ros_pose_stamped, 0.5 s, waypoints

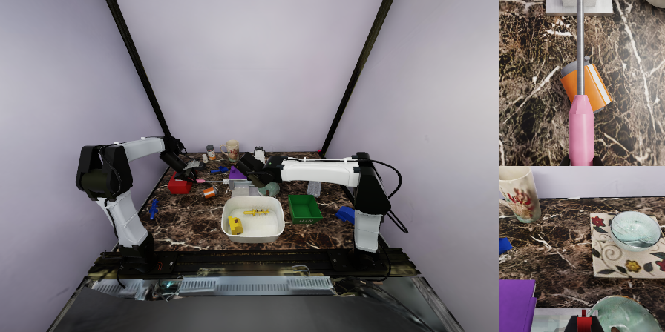R 323 -33 199, 86 -5 -51, -4 -100 1, 9. L 336 292 117, -3 -49 -87, -100 4 2, 16. Camera -170 14 643, 76 -1 -65, -1 -100 0
right_pose: {position: {x: 0.3234, y: -0.0332, z: 0.1994}, orientation: {x: 0.870, y: -0.015, z: 0.493, w: 0.017}}
right_gripper: {position: 0.0090}
left_pose: {position: {x: 0.3358, y: 0.2919, z: 0.1166}, orientation: {x: 0.673, y: -0.694, z: 0.171, w: 0.190}}
left_gripper: {position: 0.0156}

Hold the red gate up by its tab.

right_pose: {position: {x: 0.3233, y: -0.0344, z: 0.2035}, orientation: {x: 0.865, y: -0.016, z: 0.501, w: 0.007}}
right_gripper: {position: 0.0000}
left_pose: {position: {x: 0.3358, y: 0.2919, z: 0.1163}, orientation: {x: 0.673, y: -0.694, z: 0.171, w: 0.190}}
left_gripper: {position: 0.0000}
